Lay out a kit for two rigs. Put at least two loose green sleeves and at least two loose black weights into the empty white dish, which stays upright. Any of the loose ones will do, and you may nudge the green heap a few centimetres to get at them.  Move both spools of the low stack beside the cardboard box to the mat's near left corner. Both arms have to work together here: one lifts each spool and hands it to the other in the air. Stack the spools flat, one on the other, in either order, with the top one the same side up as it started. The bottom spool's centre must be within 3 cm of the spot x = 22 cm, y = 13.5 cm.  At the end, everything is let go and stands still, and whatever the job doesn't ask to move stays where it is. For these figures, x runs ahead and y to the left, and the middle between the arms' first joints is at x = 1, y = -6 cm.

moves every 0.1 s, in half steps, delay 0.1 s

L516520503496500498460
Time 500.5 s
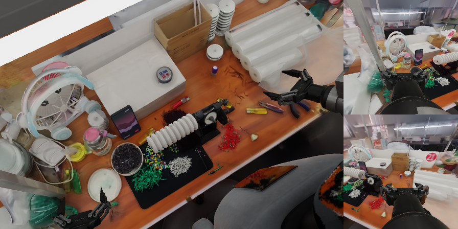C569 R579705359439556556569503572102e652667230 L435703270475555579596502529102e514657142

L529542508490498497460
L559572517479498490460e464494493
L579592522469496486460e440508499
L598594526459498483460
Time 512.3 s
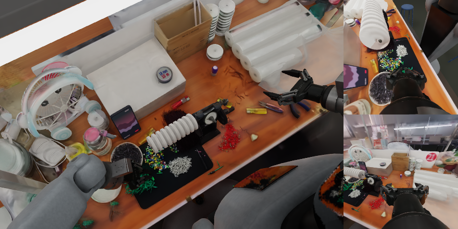C569 R579705359439556556569503572102e652667230 L483748287552584515527500404011e417628210

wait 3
L514506505
L527512510
L526510506
L514506501
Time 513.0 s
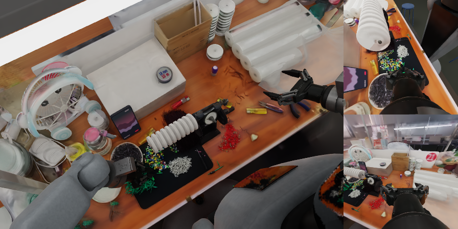C569 R579705359439556556569503572102e652667230 L486750289552584515527501404011e417629212

L506504500
L506504500
L504504498500500500495
L502504498500500500495
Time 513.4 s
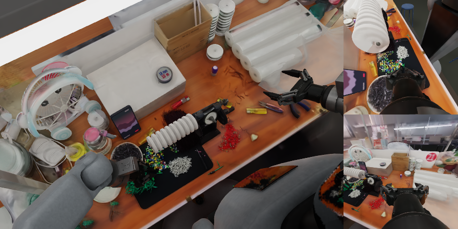C569 R579705359439556556569503572102e652667230 L487750289552584516527501404009e417630213

L502504496
L502504496
L500496496
L498488496
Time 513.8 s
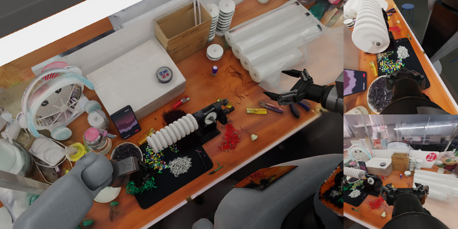C569 R579705359439556556569503572102e652667230 L487750289552584516527501404003e417629213

L492472495
L488460495
L492472499
L500490500
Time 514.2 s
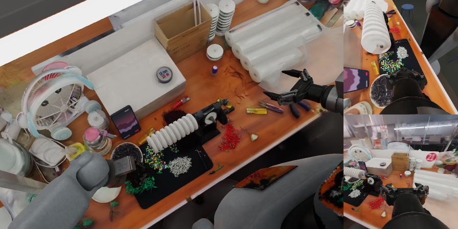C569 R579705359439556556569503572102e652667230 L485745289551584515527501404003e417628210

L504498498
L502498498
L502498498
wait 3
L494510496500492502509
L488520493500482502509
L493518489498488500507
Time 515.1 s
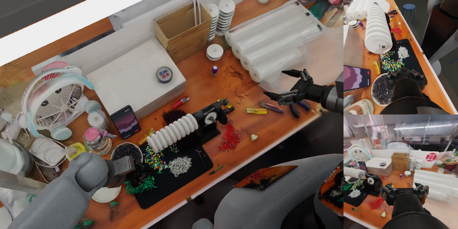C569 R579705359439556556569503572102e652667230 L484746289550585519533502406009e417627209

L499508492
hold
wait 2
L514510507
L527518512
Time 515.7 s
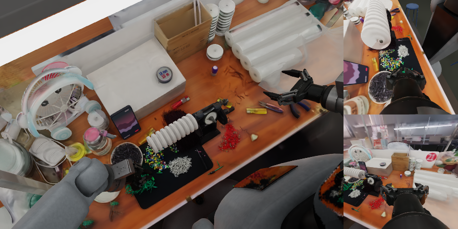C569 R579705359439556556569503572102e652667230 L485748288550585519534501406011e417628208

L524516506
L510510501
L502506500
L504506500
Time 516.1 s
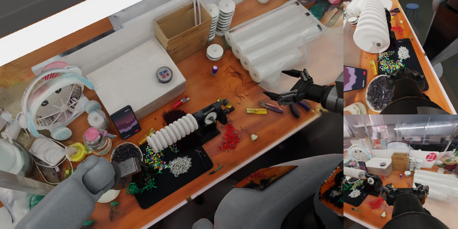C569 R579705359439556556569503572102e652667230 L488750289550584519534501406011e417630211

L500506500500500502495
L500506498500500502495
L500504498
L500504496
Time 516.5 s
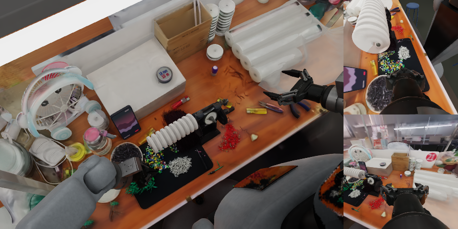C569 R579705359439556556569503572102e652667230 L488750290550585519534501406003e417630212

L498500496
L498496496
L494494496
L492490497
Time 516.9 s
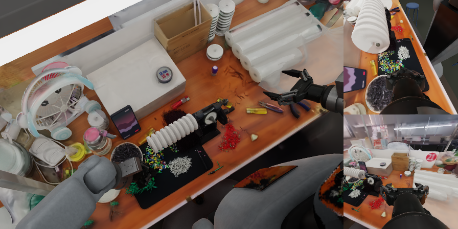C569 R579705359439556556569503572102e652667230 L488750289550585519534501406003e417630211

L494476500
L498462500
L500472502
L502488502
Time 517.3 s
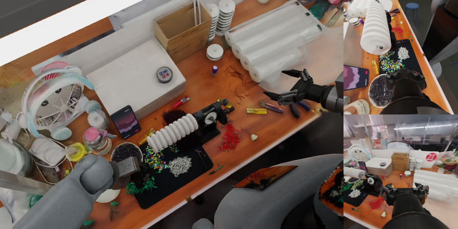C569 R579705359439556556569503572102e652667230 L487746289549585519534501406003e417628209

hold
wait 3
L480492494498492502500
L463484489496484504500
L427488482491466507500
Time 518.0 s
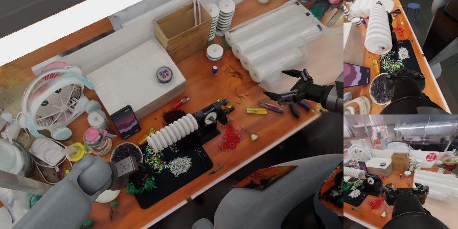C569 R579705359439556556569503572102e652667230 L483744288547586520540500408003e418626204

L403494479489450513500
L390500476487440517500
L399496478485438515500
L401498478485440515500
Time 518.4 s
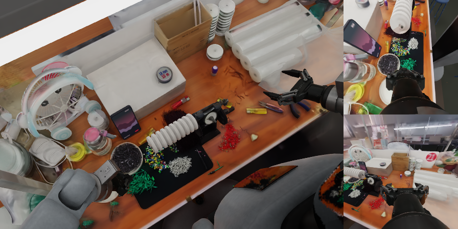C569 R579705359439556556569503572102e652667230 L461743283528592526574497432003e420622192

L399502480487444517500
L417514482489456513500
L433526483491468509500
L451530488494478506500
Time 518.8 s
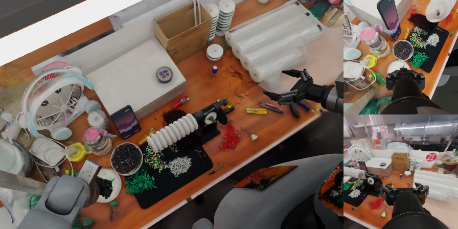C569 R579705359439556556569503572102e652667230 L444746279511596525592500461003e422621187

L466526493498488504500
L484516499500496502510
L494508500500498500510
L500504500500500500508
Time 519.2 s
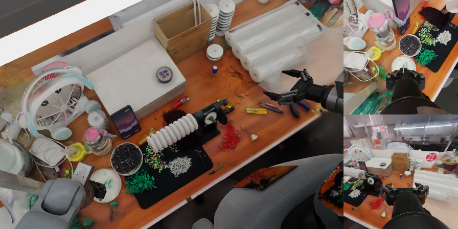C569 R579705359439556556569503572102e652667230 L440749279508597524594501466007e422621188

hold
hold
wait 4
L511482509
L523464516500504500500
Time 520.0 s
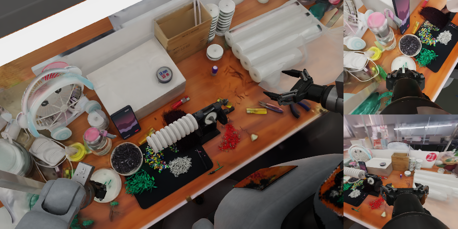C569 R579705359439556556569503572102e652667230 L440749278508597524594501466012e421620191

L559464545500512500500
L586478559500518500500
L588492557500518500500
L577504546500514500500
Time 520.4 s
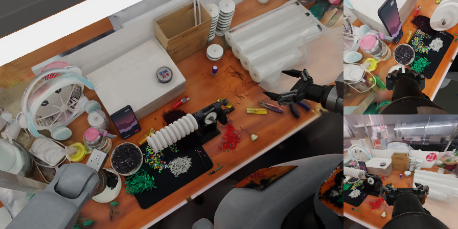C569 R579705359439556556569503572102e652667230 L454744289510597524591501458012e417616204

L554510530500510500500e492492580
L539508521e495486564
L513504509
L504500502
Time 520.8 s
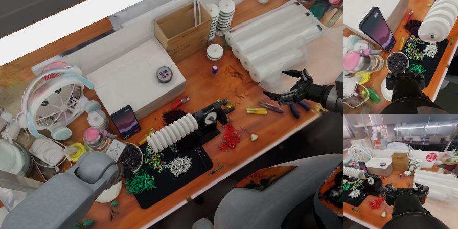C569 R579705359439556556569503572102e652667230 L462745294511597523589501453012e416615216

hold
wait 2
L503508510500496500500
L509520517500492500500
L509518515
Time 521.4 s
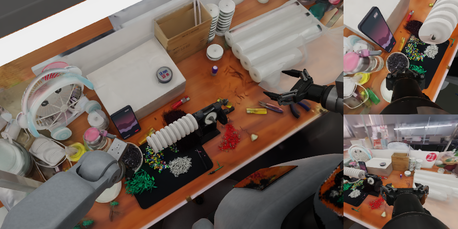C569 R579705359439556556569503572102e652667230 L463747296510597523590501456012e416614219

L504510506e503478542
L500506506e503468544
L496506502
L496506500498500500489
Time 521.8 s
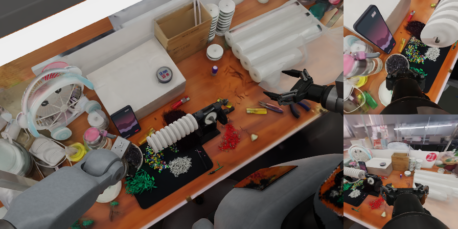C569 R579705359439556556569503572102e652667230 L464749297510597524590501457012e416612226

L500502500500500500489e504478528
L500502500500500500494e505470535
L498502496
L500494496
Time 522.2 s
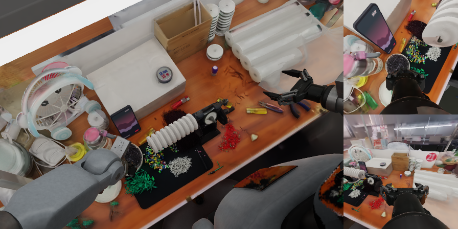C569 R579705359439556556569503572102e652667230 L464749297510597524590501456004e417608230

L498486496e505468516
L502472500e509454519
L502460504
L502474500
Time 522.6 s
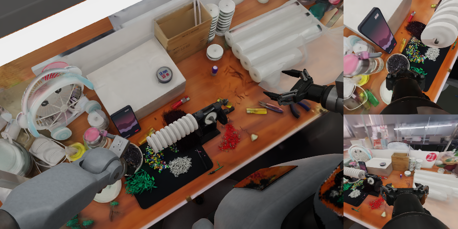C569 R579705359439556556569503572102e652667230 L463745297510597523590501456004e417605230

L500492498
L500500496e505486514
Le505486514
hold
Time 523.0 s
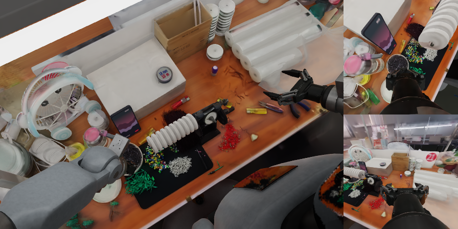C569 R579705359439556556569503572102e652667230 L464744297510597523590501456004e418603230

hold
hold
hold
hold
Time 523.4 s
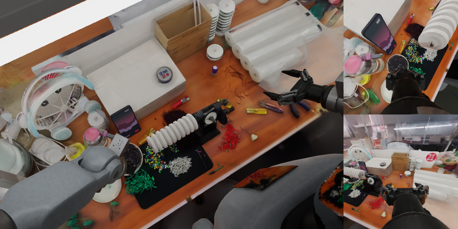C569 R579705359439556556569503572102e652667230 L463743297510597523590501457004e418602231

hold
hold
L483500481498494502497
L469500464496486502497
L445502434492468501497
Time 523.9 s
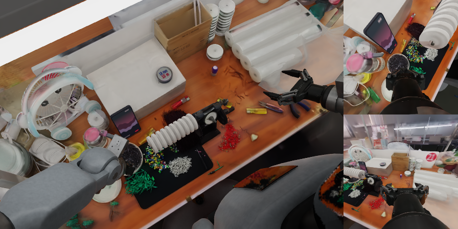C569 R579705359439556556569503572102e652667230 L460743294509597523592501461004e418601227

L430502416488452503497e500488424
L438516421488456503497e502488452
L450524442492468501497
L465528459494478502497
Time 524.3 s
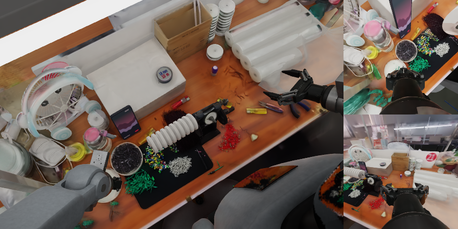C569 R579705359439556556569503572102e652667230 L449746279502599516599500488000e417600217

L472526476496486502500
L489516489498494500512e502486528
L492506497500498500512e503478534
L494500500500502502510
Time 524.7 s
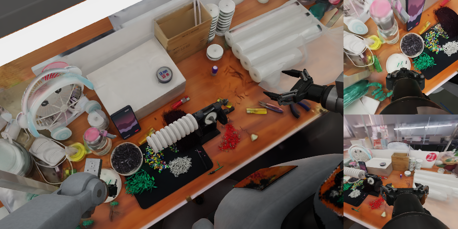C569 R579705359439556556569503572102e652667230 L446749276500599515600500495005e417601217

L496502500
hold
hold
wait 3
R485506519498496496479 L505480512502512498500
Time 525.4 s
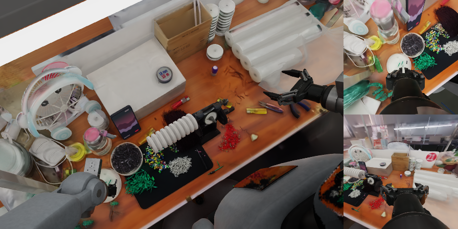C569 R579705359439556556569503572102e654667235 L445749276500599515600501494011e418598220

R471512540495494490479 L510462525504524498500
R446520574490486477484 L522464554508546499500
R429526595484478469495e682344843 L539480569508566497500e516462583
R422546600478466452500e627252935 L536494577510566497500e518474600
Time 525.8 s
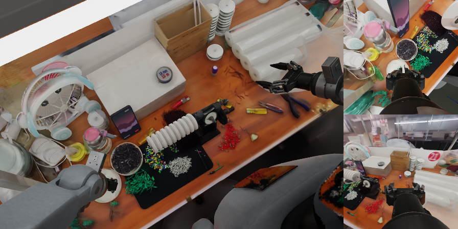C569 R570707371441564549565502576082e666658264 L451743285508598519593500463011e419594226

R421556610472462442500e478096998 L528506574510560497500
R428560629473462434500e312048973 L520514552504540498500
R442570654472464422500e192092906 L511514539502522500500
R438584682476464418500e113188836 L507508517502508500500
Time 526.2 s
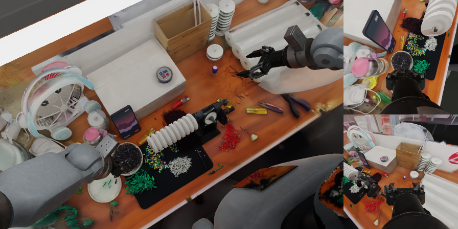C569 R559715381450583525548503588081e664618322 L456745297515597520577501436011e422592240

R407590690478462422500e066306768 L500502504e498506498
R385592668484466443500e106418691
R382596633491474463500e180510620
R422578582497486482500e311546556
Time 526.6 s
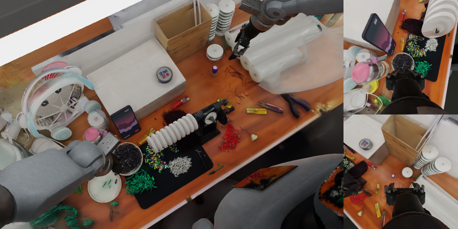C569 R547730407478597507532500595081e621592356 L456745298515597521576502436011e422593242

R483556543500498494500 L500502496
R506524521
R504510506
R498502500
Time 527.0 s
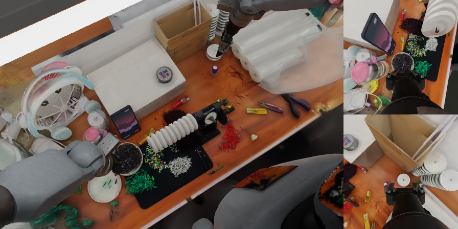C569 R545737412481598507531499595081e603597361 L456745298515597520576501436011e422593242

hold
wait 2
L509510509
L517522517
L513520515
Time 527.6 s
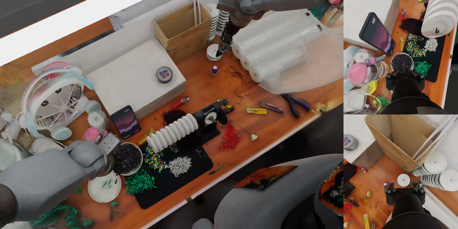C569 R545737412481598507531499595081e603597362 L458747299516597520576501436011e422594243

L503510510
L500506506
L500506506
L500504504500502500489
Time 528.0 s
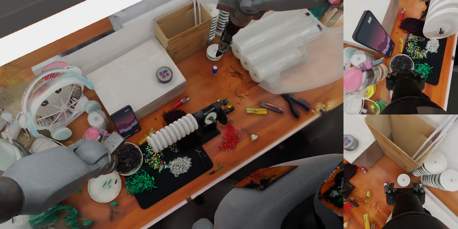C569 R545737412481598507531499595081e603597362 L459749300516597520576501436011e423596246

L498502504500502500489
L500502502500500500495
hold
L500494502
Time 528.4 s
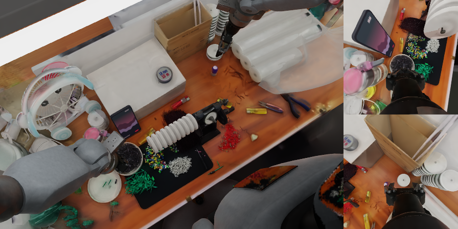C569 R545737412481598507531499595081e603597362 L459749300516597520576501435004e423595246

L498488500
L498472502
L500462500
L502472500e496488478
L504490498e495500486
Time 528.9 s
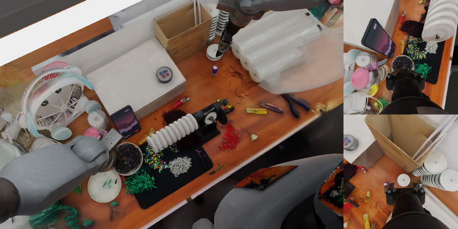C569 R545737412481598507531499595081e603597362 L458744301515597520576502435004e423593244

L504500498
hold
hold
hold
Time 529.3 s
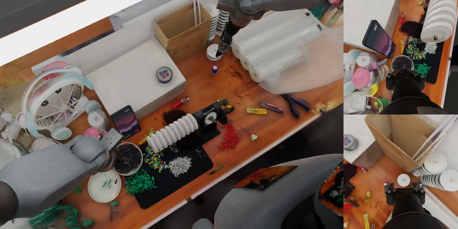C569 R545737412481598507531499595081e602598362 L458744301515597520576501435004e422593240

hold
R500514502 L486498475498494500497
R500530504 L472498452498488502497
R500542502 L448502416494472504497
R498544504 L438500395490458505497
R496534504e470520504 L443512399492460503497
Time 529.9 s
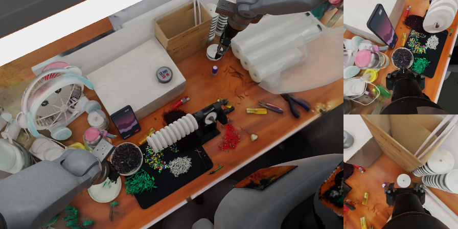C569 R544744412481598507531500595081e600602363 L448744286509598518587501451004e420593230

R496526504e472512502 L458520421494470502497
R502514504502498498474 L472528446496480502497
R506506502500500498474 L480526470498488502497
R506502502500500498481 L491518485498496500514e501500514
